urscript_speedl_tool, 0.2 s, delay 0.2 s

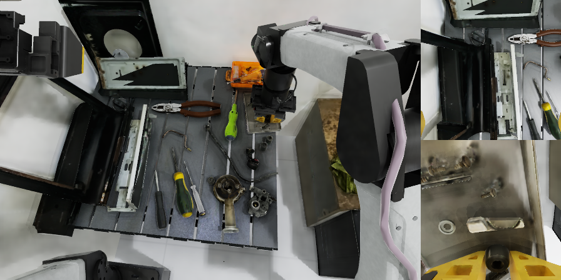R 120 544 345, 0 100 -1, 98 -1 -18, 15. L -253 236 254, 3 88 48, 100 1 -8, 94. Camera 558, -5 88 46, 100 6 0

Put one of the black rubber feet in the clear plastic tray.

speedl(in_tool([0.004, -0.002, -0.019, 0.03, 0.04, -0.01]), a=5) # right
rq_move(174) # right
speedl(in_tool([0.000, 0.000, 0.000, 0.00, 0.00, 0.00]), a=5) # left
rq_move(0) # left
